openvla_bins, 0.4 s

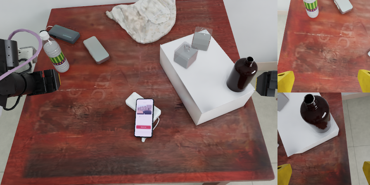R 382 -19 602, -3 -6 100, 100 7 3, 90. L -300 -31 670, 1 -9 100, 99 -14 -2, 80. Camera 847, -6 -51 -86

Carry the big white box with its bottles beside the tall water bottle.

131 101 139 143 116 133 224 145 101 150 144 126 106 188
